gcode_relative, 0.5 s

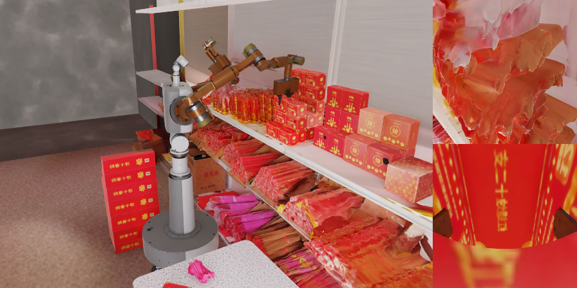R 674 -118 670, 4 20 -98, -98 -19 -8, 56. L 450 425 761, 64 0 -77, 77 -1 64, 84. Base. Camera -180 -2003 1127, 20 92 -34, 98 -22 0

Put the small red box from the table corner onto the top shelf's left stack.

T1 G91 G1 X0.1 Y-0.1 Z-5.1 A0.1 B-0.1 C0.1 S41.5
